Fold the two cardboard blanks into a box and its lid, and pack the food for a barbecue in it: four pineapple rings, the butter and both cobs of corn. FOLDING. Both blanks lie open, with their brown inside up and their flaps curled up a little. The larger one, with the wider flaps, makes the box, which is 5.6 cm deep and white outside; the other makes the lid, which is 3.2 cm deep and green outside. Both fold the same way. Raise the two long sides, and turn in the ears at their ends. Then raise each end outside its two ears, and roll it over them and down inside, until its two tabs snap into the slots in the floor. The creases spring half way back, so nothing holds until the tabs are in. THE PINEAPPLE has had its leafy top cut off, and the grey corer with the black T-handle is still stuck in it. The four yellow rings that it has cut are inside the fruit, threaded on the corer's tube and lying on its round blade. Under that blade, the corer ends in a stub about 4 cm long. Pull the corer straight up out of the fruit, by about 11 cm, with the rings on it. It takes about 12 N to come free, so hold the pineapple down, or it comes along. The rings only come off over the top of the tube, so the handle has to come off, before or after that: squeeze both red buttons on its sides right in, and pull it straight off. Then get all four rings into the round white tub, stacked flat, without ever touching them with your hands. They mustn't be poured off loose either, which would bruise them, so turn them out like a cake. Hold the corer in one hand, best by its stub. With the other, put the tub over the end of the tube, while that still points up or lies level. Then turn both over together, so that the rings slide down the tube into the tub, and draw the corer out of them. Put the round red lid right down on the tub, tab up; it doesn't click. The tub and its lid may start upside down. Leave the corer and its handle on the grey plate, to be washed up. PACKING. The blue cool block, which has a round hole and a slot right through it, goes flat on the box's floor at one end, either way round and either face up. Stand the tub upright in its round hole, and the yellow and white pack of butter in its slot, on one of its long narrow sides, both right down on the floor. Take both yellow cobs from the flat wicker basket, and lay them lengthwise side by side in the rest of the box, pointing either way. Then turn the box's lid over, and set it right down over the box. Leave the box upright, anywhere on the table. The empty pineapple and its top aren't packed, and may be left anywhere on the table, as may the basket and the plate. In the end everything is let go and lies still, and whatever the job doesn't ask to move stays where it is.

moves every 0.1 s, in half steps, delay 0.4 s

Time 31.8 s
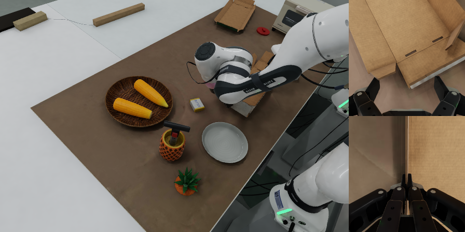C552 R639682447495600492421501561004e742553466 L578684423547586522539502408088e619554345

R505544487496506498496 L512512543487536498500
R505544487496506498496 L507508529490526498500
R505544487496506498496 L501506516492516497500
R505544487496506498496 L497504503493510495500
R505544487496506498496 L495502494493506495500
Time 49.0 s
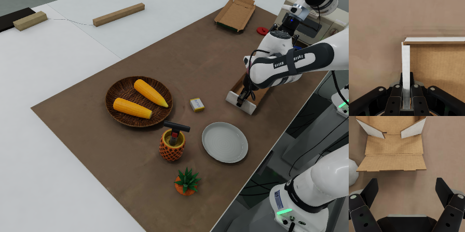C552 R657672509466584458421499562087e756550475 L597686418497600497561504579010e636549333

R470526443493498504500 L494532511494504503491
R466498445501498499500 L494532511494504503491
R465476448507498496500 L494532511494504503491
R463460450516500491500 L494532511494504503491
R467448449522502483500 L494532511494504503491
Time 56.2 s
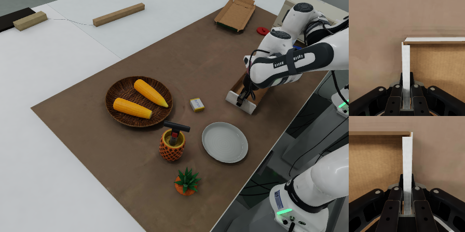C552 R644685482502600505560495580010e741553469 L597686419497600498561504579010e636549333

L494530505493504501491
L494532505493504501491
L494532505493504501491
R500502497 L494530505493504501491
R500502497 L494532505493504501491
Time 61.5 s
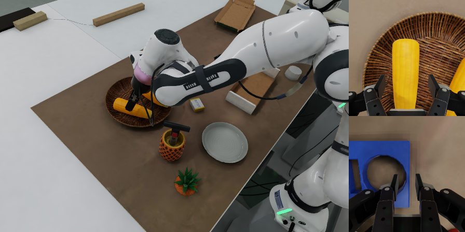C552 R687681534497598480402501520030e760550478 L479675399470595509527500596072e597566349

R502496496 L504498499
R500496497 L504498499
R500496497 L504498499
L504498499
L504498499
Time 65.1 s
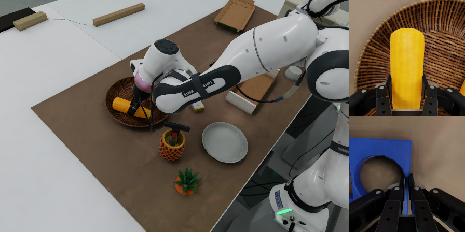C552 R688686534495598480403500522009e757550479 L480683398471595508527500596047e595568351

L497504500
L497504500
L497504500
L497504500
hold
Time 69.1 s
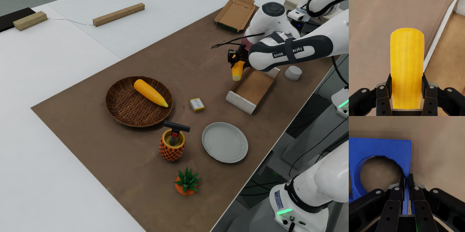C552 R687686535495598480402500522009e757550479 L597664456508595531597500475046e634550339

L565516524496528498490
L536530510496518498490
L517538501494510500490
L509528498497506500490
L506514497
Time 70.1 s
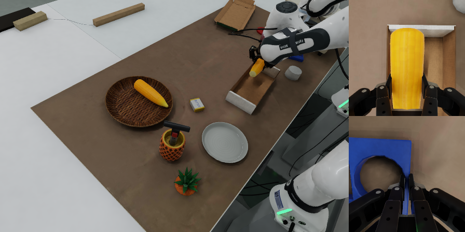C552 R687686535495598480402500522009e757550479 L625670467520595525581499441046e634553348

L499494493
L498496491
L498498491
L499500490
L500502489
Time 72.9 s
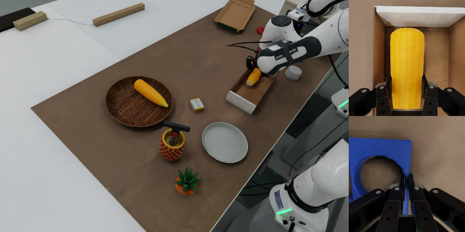C552 R687686535495598480402500522009e757550479 L626682465519595523581498441046e632555353

L501506516
L501504513
L500502508
hold
hold
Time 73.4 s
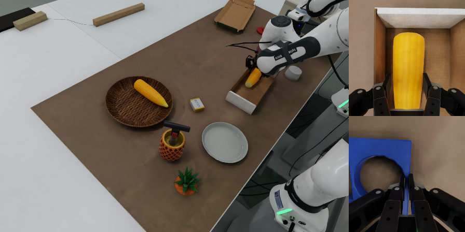C552 R687686535495598480402500522009e757550479 L626682466519595524580499441054e632555354

L497498497
L496498496
L497498494
L497498494
L497498494
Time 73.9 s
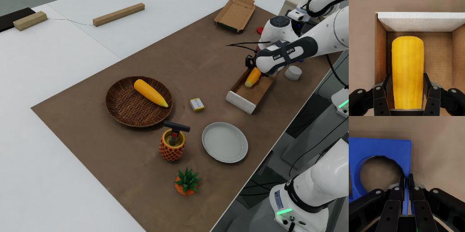C552 R687686535495598480402500522009e757550479 L626683468520595524580499440054e631556356

L499498496
L499498496
L499498496
L499498496
L499498496
L499498496
L500498494
L500498494
L500500494
L500500494
L502500496
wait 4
R503478500 L500474500
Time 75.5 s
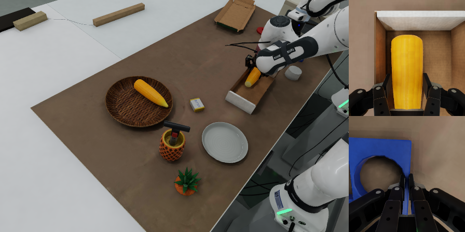C552 R687686535495598480402500522009e757550479 L626683467519595524580499440054e631556355

R503454500 L500448500
R500416497499502499491 L496426498
R502382490 L492414497500496500500
R495372474496514498491 L471430492499488499500
R492376461497522500491 L454452485499482499500
R481402438497536500491 L422478474497470497500
R472430422497544497491 L395494463496462498500
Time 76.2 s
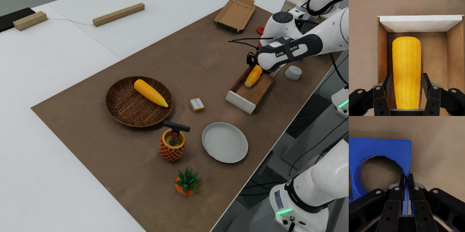C552 R686685536495598481402499521009e757550479 L625678467519595525580500439054e632555353

R458454400499556496491 L364502449496452498500
R448472385499566496491 L344502442499444499500
R437482378500574497491 L330502439500438500505
R433484377501576499491 L326502437500436500505
R430484377500578500491 L327500439500436500507
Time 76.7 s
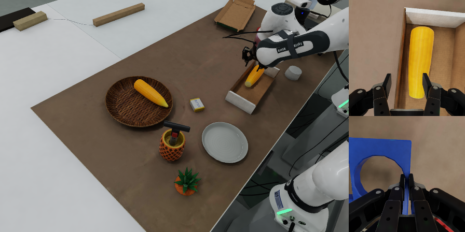C552 R679668530491598481406498534009e767548475 L615669464516595527586500449054e634552346

R429480378499578501491 L327500442500436500500
R429480381500580503491 L327502444501436501500
R426480384500580503491 L324504447501436501500
R424484388501580501491 L321506450501436501500
R424488393501580499491 L319510454500436500500
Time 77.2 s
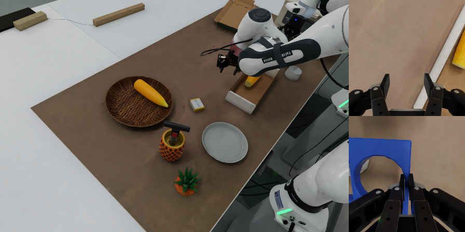C552 R662667507486598486431500572009e767548470 L580670450505595530599499487060e629551342

R418490399501580499491 L314510459500436500506
R412488401503580500491 L309512463500434500506
R407488404503580500491 L306514466501434501508
R404488404503580500491 L303514466501436501500
R401488404504580499491 L313516468501440501500
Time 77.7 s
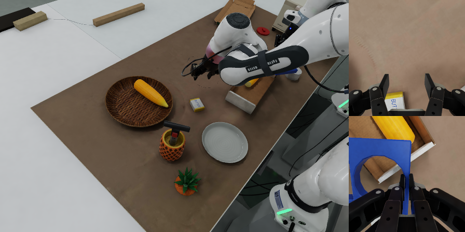C552 R647666483480598493472501596009e763548466 L548669436492595529596500526061e624552341

R402488405503580497491 L320516470500444500500
R405486411504576496491 L349520481500452500500
R409484418504574496491 L375522487499460499500
R425490442506562497491 L416532501499474499500
R439498461507550499491 L446542509499484499500
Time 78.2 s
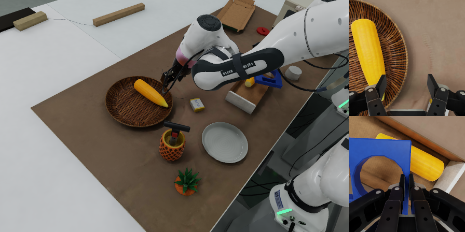C552 R630666461479598502519502598009e750550464 L515669424481595524579500562069e613556345

R459510488509534498491 L468536513499492499500
R477518507510522499491 L478526515
R489506518510514499491 L480514513
R496492522510510499491 L480506513
R499482523510508502491 L482506513
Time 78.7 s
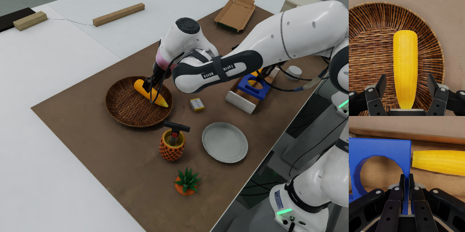C552 R617669443483598507553503585009e735556463 L499672420477595520565500576069e605561350

R502480523510508502491 L484506512
R502478523510506502491 L488508508
R500478521510506502491 L494506505
R502478520508506500491 L497502503
R504480516506504500491
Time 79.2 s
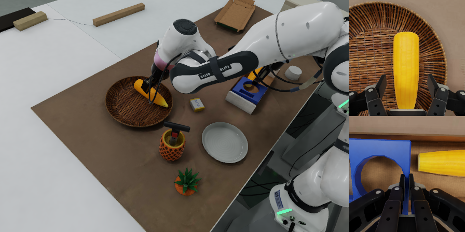C552 R615673442484598508557502582009e730558463 L497674421477595520564500576069e604563351

R505484509 L504498502
R507488505 L506498500
R506494500 L506498500
R506500500 L504498499
R504504499 L503498497
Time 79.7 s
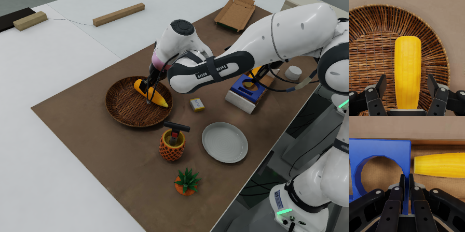C552 R614671445484598512559500581009e730558463 L496675421476595519564500577069e602564352

R504504502 L503498497
R503504500 L504498499
R503504500 L504498499
L504498499
L504498499
L504498499
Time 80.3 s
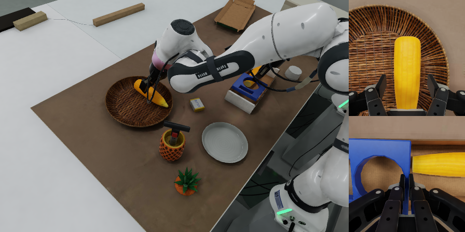C552 R614670445484598513559499581009e731557463 L496675422476595519564500577069e602564353

L504498499
L504498499
L504500499
L503500497
L503502497
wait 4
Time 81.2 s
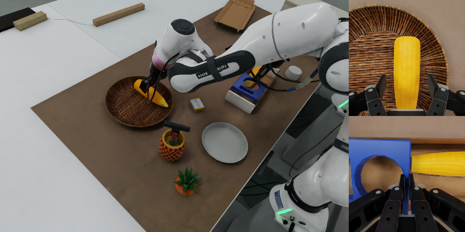C552 R615670445484598513559499581009e731557463 L496675422476595520564500577069e603564353

hold
R497504500500498500491 L500512500
R496510498500494500491 L499524501
R497520500 L499538501
R497528500 L496550504
R494544500 L493556507
R492558500 L491558508
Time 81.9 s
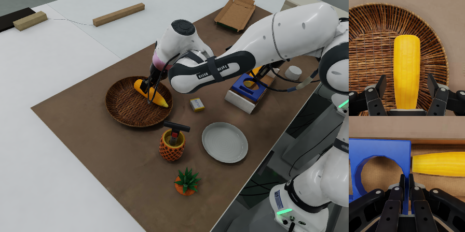C552 R615670445484598513559499581009e731557463 L496675421477595519564500577069e603564352

R489570497 L490544509
R487576495 L488528508
R485564492 L488512508
R485550489 L488502508
R484538488 L488502508501500501460
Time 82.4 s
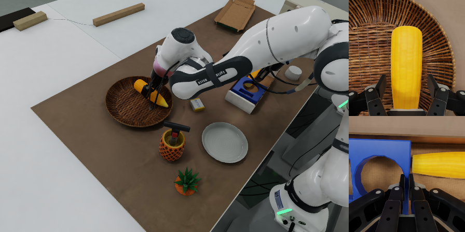C552 R615674445483598512557500582009e730558463 L498681420477595519564500577069e601565354

R482530489 L488502508501500501460
R483520491 L488502508501500501460
R486518494 L488502508501500501460
R486518494 L488502508500500500460
R486518494 L488502508500500500460
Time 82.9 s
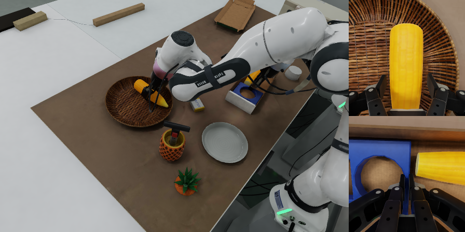C552 R615684444483598512556500583009e725561463 L498684421477595519564500577061e601566355

R486518494 L488502508500500500460
R486518494 L491504505
R487518495 L493506504
R492516497 L496504501
R496512498
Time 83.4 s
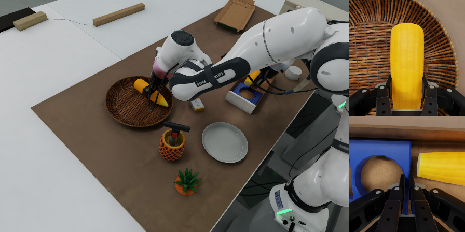C552 R615684444483598512556500583009e725561463 L497684421477595519564500577046e600566355

R499508501
R503508503 L503502497
R504508502 L503502497
R504508502 L503502497
R504508502 L503502497
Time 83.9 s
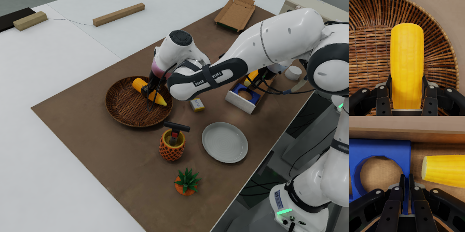C552 R613685443482598512557500582009e723562463 L496684422476595520564500577046e599567355

R504508502 L503502497
R506508503 L503502497
R506508503 L503502497
R507508502 L503502497
R507508502 L503502497
R507508502 L503502497
R507508502 L503502497
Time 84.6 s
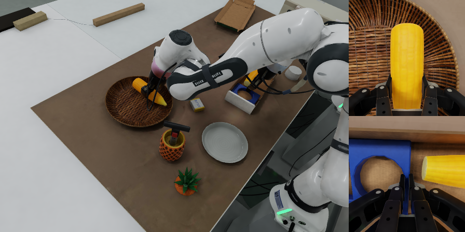C552 R612685443482598512557500582009e723563463 L496684422477595519564500577046e599567355

R507508502 L503502497
R507508502 L503502497
R507508502 L503502497
R507508502 L503502497
R507508502 L503502497
R507508502 L503502497
R506508503500500497517 L503502497
R506508503500500497517 L503502497
R506508503500500497517 L503502497
R504504502500500497508 L503502497
R501468501 L503502497
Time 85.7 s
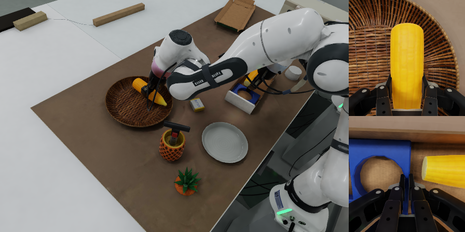C552 R612685443482598512557500582009e723563463 L496684422477595519564500577046e599567355

R501442501
R503412500 L502502496
R507388499 L502502496
R500392489500490503500 L502502496
R491408484500484506500 L502502496
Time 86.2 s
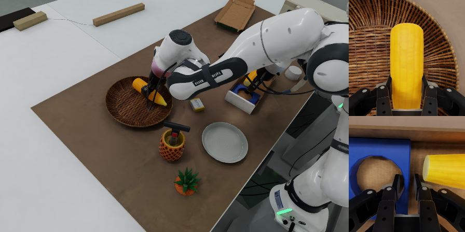C552 R612687443484598512557500582025e722563463 L496684422477595519564500577045e599567355

R471440475498472510510 L502502496
R450466467499464514510 L502502496
R418484455499452520519 L502502496
R392494447502442526510 L502502496
R374500442503436530518
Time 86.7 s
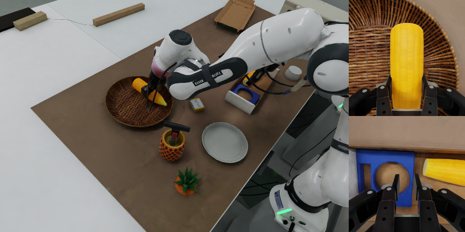C552 R608672442480597513555500584025e726561462 L496684422477595519564500577045e599567355

R364502437501432531510
R360500436503432533518
R356496437503432533510
R354494438503432533518
R353490440501432534509 L502502496
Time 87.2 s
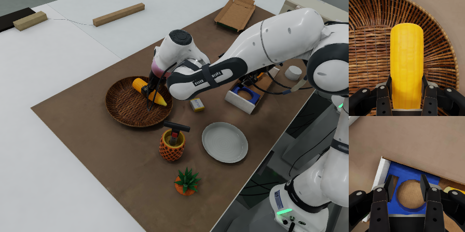C552 R593670434463593506527505596049e721565463 L496684422477595519564500577045e599567355

R364494446500440533515
R376500454500446530507
R405514468499462523507
R430524477498472518500
R454530485498482513500
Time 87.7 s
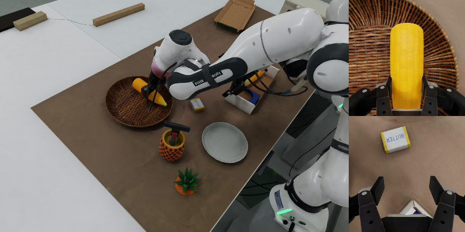C552 R570672423448585489485503599072e707578465 L496684422477595519564500577045e599567355

R469530490498488510500
R478510493498492510500
R483490494498494510500
R485476495500496508500
R487470498500496508500
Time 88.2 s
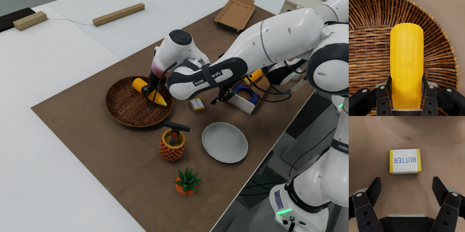C552 R558679418444580480467501594079e697592467 L496684422477595519564500577045e599567355

R489470497501496507500
R492472497500496506500
R494476497
R499484499
R501490499
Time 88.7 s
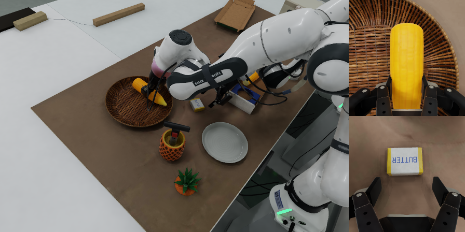C552 R556684418443579478465501594079e695597467 L496684422477595519564500577045e599567355

R504494502
R504496502
R506498503
R506498503
R506500503
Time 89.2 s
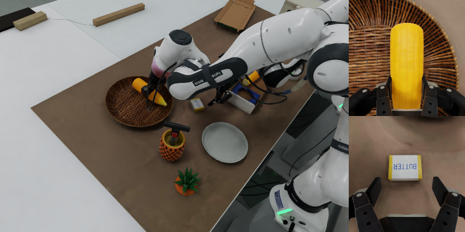C552 R554681417441578477464500593079e695596467 L496684422477595519564500577045e599567355

R507502502
R506502500
R507502499
R506502500
R504502502
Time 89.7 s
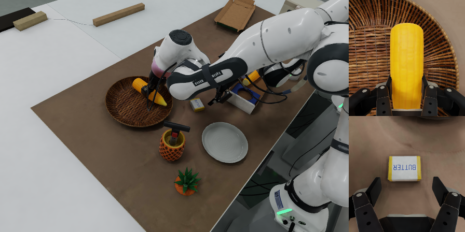C552 R554680417441578477464500593079e695596467 L496684422477595519564500577045e599567355

R501500501
hold
hold
hold
hold
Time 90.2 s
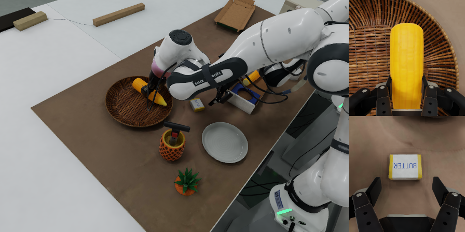C552 R555681417442578477464500593079e696596468 L496684422477595519564500577045e599567355

R496508498
R490516495
R486524494
R480530493
R475534490
R468536489
R464536487
R461536487
R465528489
R468520492
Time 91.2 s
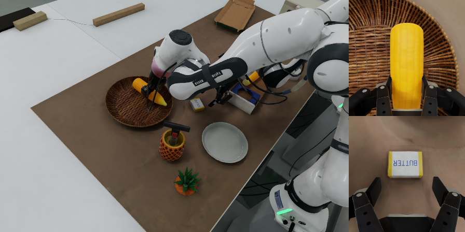C552 R555683417443579477463501593079e695597468 L496684422477595519564500577045e599567355

R476508495
R482500498
R485500498503502503460
R486502497503502503460
R486502497503502503460
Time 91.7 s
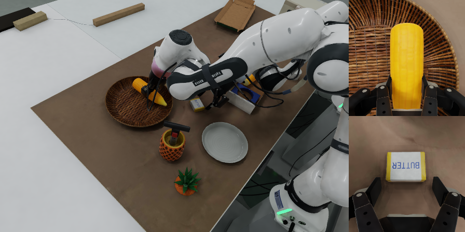C552 R553687416443578476463501593079e693601467 L496684422477595519564500577045e599567355

R486502497503502503460
R486502499503502503460
R486502499503502503460
R487502498501502501460
R489502497
